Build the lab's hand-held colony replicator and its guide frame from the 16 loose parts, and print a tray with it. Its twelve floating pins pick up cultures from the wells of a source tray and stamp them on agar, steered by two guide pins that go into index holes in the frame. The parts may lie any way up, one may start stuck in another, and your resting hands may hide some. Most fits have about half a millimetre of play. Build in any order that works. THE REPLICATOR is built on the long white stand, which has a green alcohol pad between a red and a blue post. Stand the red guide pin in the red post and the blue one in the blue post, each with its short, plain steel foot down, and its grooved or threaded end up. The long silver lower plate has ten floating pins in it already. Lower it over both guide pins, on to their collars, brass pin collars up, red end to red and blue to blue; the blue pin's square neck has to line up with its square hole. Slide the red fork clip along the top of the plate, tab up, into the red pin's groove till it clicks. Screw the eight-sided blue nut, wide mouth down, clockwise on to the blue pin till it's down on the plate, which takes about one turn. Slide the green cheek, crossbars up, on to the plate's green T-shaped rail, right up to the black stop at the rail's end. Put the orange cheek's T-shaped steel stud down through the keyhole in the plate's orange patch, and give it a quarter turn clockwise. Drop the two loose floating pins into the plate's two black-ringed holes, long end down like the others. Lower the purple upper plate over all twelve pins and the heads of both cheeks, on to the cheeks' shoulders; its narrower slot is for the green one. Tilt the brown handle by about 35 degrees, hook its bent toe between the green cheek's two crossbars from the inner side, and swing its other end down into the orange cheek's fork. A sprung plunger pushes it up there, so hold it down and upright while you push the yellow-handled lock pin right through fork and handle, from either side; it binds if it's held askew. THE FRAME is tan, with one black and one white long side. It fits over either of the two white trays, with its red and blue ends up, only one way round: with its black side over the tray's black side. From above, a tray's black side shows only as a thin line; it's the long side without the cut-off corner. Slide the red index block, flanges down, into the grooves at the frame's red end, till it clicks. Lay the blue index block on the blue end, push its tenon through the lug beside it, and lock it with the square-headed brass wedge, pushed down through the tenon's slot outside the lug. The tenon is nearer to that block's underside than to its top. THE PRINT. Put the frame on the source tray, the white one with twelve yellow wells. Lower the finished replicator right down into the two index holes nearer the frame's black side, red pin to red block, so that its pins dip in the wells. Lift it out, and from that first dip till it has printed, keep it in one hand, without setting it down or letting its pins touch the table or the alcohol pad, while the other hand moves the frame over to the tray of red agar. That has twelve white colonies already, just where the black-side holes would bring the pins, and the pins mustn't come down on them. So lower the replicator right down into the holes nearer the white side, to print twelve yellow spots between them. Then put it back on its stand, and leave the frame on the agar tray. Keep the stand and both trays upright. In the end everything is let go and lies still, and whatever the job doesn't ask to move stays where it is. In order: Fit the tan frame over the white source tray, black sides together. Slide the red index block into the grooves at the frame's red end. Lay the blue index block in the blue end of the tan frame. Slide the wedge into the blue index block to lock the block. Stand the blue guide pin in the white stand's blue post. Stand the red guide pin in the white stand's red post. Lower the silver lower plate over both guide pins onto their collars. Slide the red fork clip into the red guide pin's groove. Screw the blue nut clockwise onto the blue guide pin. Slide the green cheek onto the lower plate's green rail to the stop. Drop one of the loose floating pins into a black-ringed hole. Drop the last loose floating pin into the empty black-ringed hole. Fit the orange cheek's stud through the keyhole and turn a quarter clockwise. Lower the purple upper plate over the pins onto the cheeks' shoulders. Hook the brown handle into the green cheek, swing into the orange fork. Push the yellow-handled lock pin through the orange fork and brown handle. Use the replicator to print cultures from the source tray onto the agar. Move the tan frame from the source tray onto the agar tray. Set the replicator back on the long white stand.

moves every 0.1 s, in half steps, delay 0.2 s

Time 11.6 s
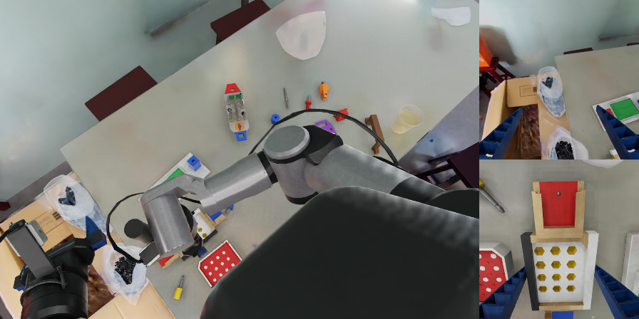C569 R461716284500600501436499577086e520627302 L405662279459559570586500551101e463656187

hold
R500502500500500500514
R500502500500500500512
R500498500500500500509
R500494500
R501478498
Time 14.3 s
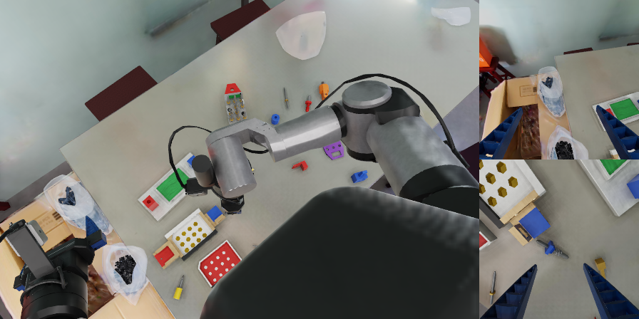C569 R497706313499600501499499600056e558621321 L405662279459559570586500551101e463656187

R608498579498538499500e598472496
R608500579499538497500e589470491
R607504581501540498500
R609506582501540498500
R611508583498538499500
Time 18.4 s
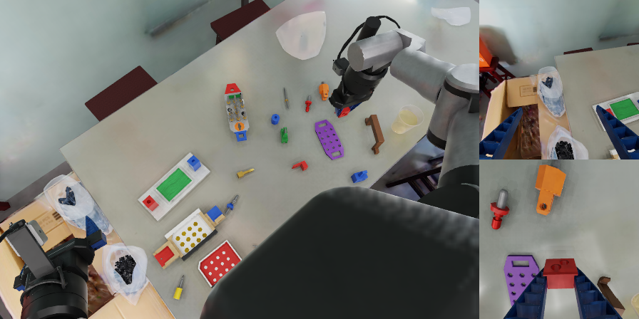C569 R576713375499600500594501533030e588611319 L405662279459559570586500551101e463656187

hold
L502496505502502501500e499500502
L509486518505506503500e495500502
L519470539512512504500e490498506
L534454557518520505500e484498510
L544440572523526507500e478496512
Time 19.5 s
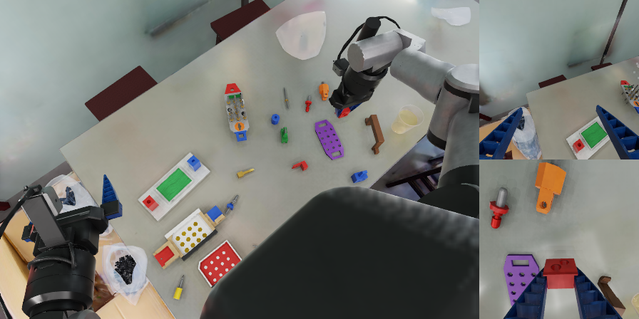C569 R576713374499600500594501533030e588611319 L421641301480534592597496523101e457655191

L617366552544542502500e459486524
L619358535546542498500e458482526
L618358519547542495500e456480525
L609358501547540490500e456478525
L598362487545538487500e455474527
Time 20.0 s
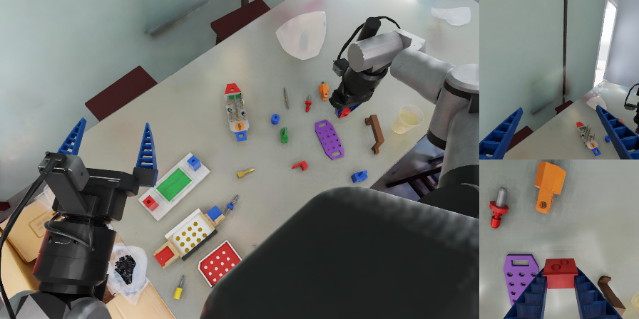C569 R577713374499600500594501533030e588611319 L452602315519489598598497480101e446650197

L583368477540534482500e456472529
L565376473536530478500e456468529
L546384472531526473500e457466528
L525398477524522470500e459464528
L508410484519518467500e460462527
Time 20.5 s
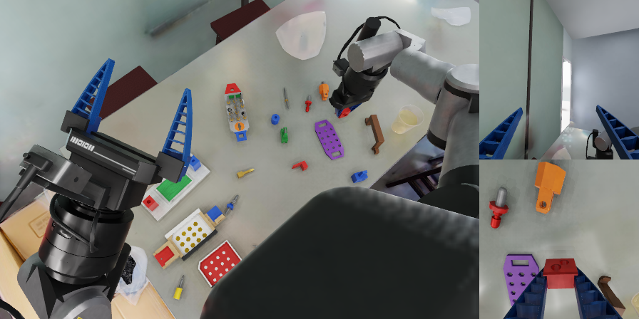C569 R577713374499600500594501533030e588611319 L470571310538453580588493453101e436644203

L492424494513514466500e462460526
L478440507506510465500e463458524
L467456521499504466500e466458523
L460472531494498468500e469458520
L452486541487496469500e472458520
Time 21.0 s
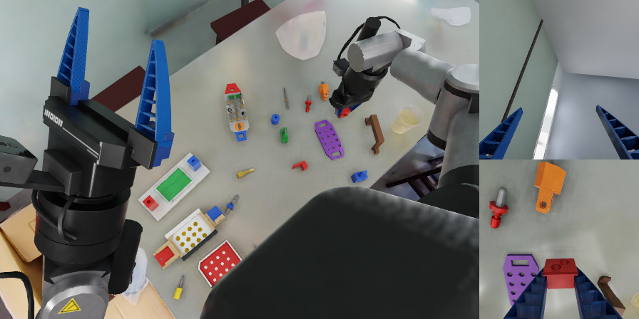C569 R577713374499600500594501533030e588611319 L468550308529432568576473441101e427634209

L450500546485494472500e474458516
L449512548481490475500e477460515
L451524549478488478500e479462514
L452528545479488480500e480464512
L453534544479486485500e484466510
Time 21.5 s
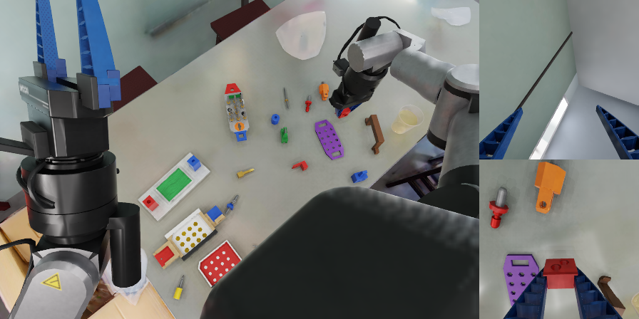C569 R577713374499600500594501533030e588611319 L455549318506437577569446451101e420624213

L456538538479486487500e487470509
L462536530480488490500e487474507
L468534524481488493500e490478506
L475528519486490493500e493482505
L482520513491494495500e496486504
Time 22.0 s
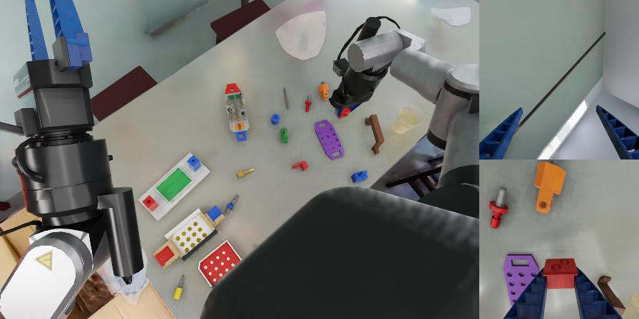C569 R577713374499600500594501533030e588611319 L443558328489453587565430471101e416617215

L489512508494496499500e497492501
L494506504e497496501
hold
hold
hold
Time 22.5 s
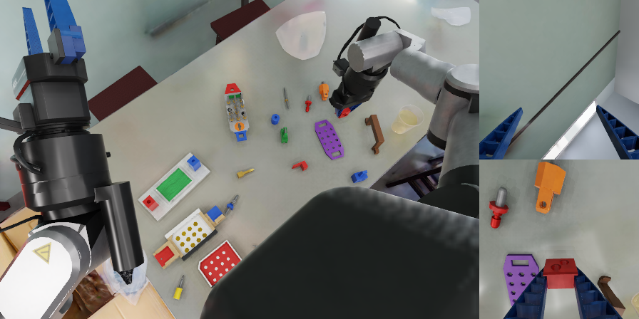C569 R577713374499600500594501533030e588611319 L440561330484459590565427478101e415615216

hold
R479492487496504503490
R458486477492508507490
R432476466487510513490
R418470458484514514490
R399464451483516516490
R388460446479516519490
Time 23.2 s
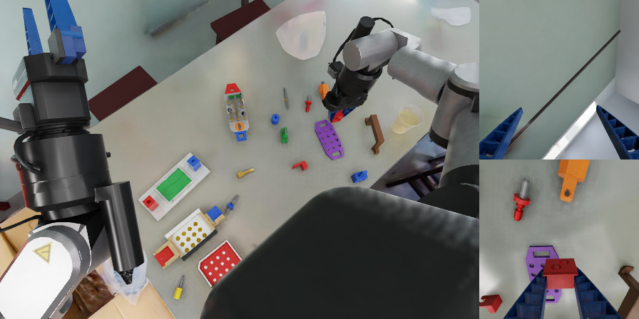C569 R568710368494600492596508525030e589610320 L440562330484459590565427478101e415614215

R386458442478516518490 L504524493489502499500
R383458443478518518490 L506550483477504497500
R382460440478518518490 L513576471462504499500
R385460440476516517490 L516592463453506499500
R384458437474514516490 L518600460452508498500
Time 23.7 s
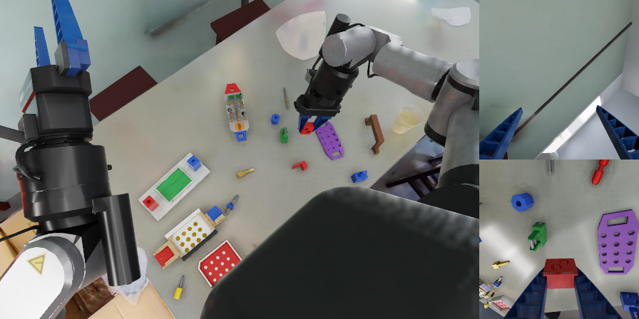C569 R541701353477594476597525504030e587610321 L440569328484470594563424487101e413610211

R383458439474516516490 L516604459449508499500
R383458439474516516490e470532498 L517608457447508498460
R386458438473514513490e465534498 L517604457449508499460
R386458438473514513490 L517606457449508499460
R384458437471514512490 L517606457447508498479
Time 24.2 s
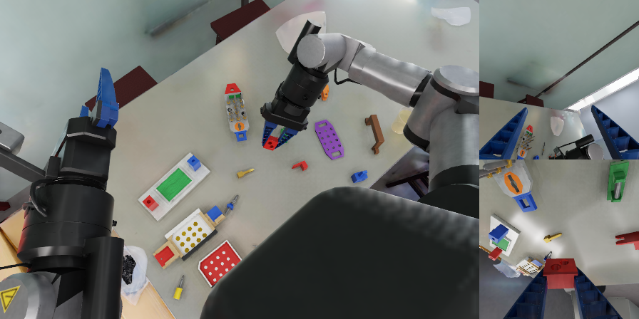C569 R513692337461583460592534481030e581615321 L445597318491517598561423519078e407595200

R384458437471514512490 L517606457447510498491
R385458440471512512490 L514604460450508497500
R389458440470512511490 L513602462451508495500
R389458440470512511490 L514602463451508495500
R400464445473510509490 L513588466457508496500
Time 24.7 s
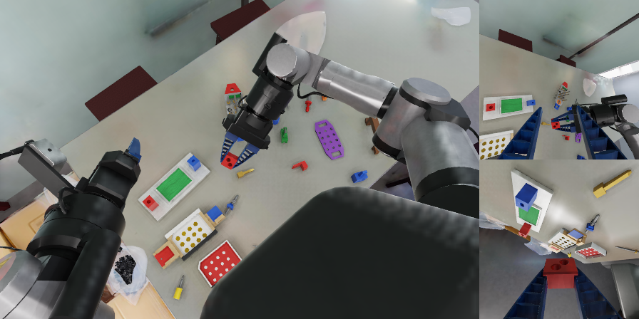C569 R485682321448566446585535460030e570622320 L449625307499560580562438548047e406586200

R408466451476508508490 L513580471462508496500
R421470458478506507490 L510566476470506498500
R428472461479506505490e451522482 L508556479474504498500
R440478468482504504490e457518483 L508542484479504498500
R449478472487504504490 L505532489485502499500
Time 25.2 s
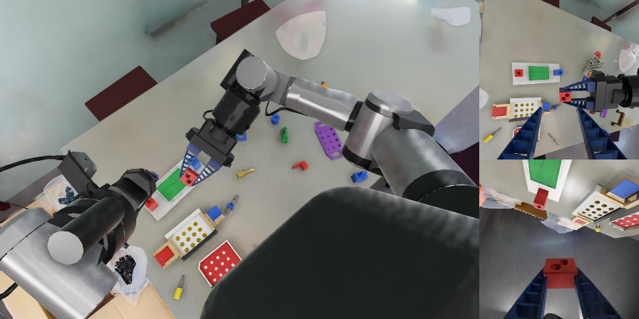C569 R462674309439549437579529446030e557627318 L452646298505584554563456563047e407587208

R463482481489504504490 L506534505494502499500
R470484485492502503490 L506542519
R481492493 L505542521
R490494497 L505536516
R497498501 L504518509
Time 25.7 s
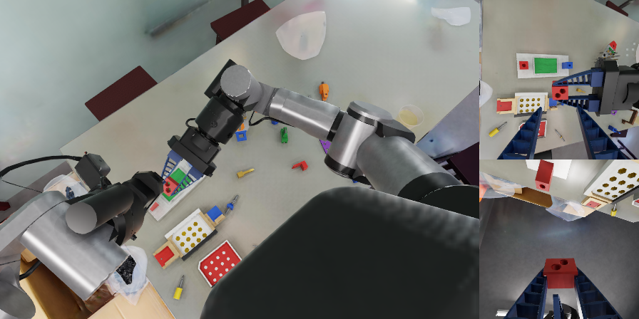C569 R453671303436541434577524441030e550630315 L453656299507589546564461566047e409590213

R497496501 L503506504
R497496501
R497496501
R497496501
R498496499
R498496499
R498496499
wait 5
L504514506
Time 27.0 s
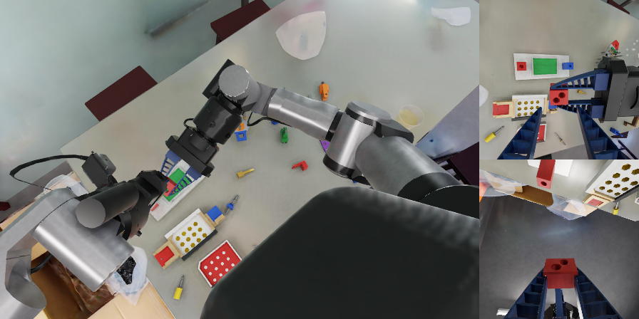C569 R452670303436540434577524441030e549630315 L453660300507589546564461566047e410593215

L505528512
L506536510496500498500
L506536510
L504532511
L503528508
L501522507
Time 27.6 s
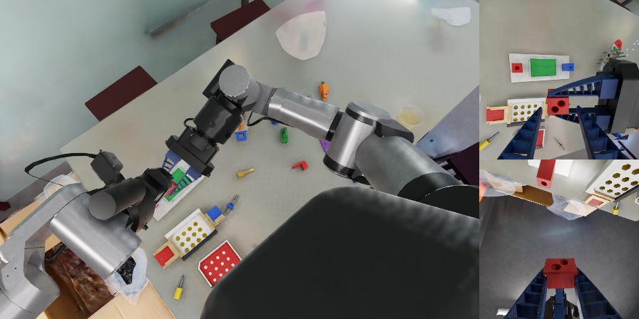C569 R452670303436540434577524441030e549630315 L454666304508589546564461566047e411597218

L502520505
L502512501498500499472
L501506498498500499472
L501502498498500499484
L501502498500500500488
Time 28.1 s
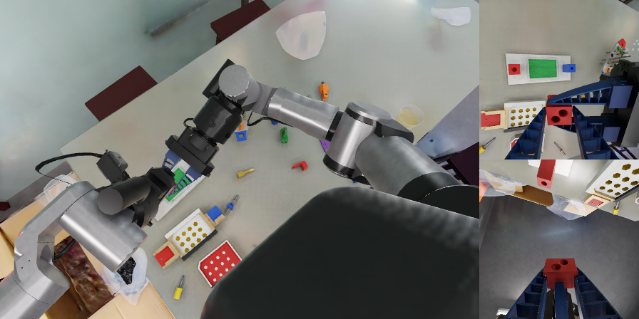C569 R452670303436540434577524441030e549630315 L455670305508589545564461566034e412600219

L501502498499500502488
L501502498499500502488
hold
hold
hold
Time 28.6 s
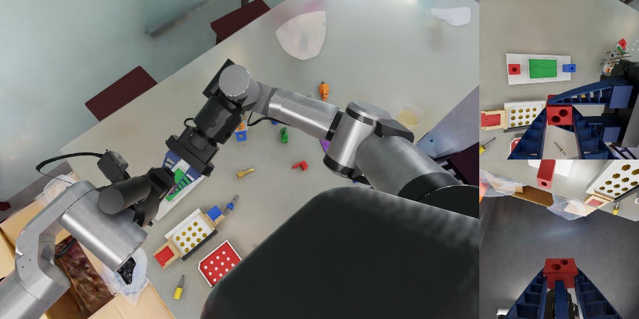C569 R452670303436540435577524441030e549630315 L455670305508589545564461566032e412600220

hold
R498500499500500500514
R498500499500500500509
R500500500500500500506
hold
hold
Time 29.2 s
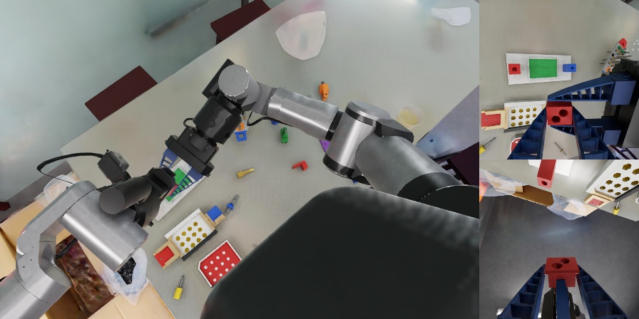C569 R452670303436540434577525441039e549629315 L455670305507589545564461566032e412600220

hold
R512494513
R524488523
R528484532
R529484531
R525488526
R520492523
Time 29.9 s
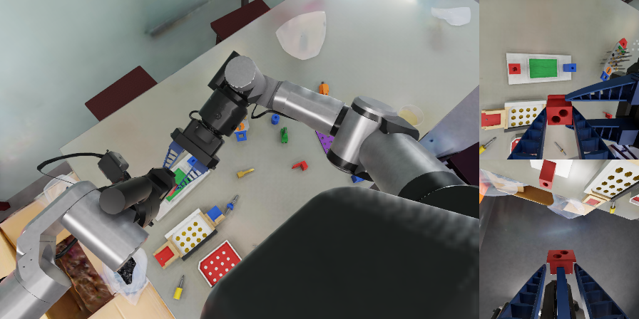C569 R456667307436540434577525441039e551628316 L455670305507589545564461566032e412600220

R512498513
R504500506
hold
hold
L493498483489504504490
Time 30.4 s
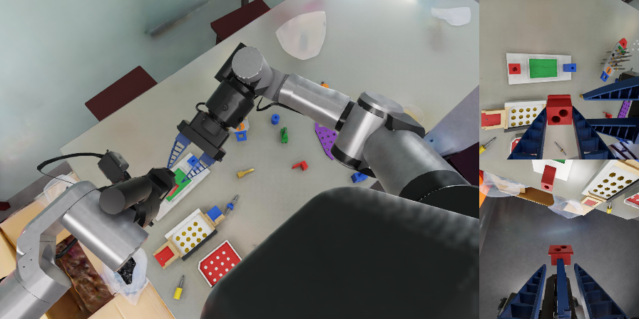C569 R459665310436540434577525441039e553627318 L455670305507589545564461566032e412599220

L487498464478506507490
L473490442477506506490
L466486422477508506490
L458490402475508505490
L458494393474510507490
L458522396474510507490
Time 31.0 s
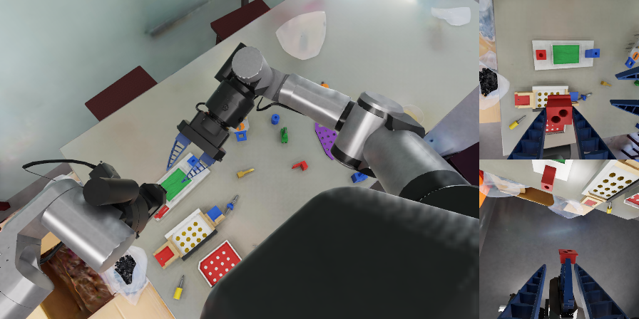C569 R459665310436540434577525441039e553627318 L449669290505596526570478568032e410594217

L464546403475508505490
L476582427479506503490
L488604458486504502490
L497608479491502500490
L500598487492502498490
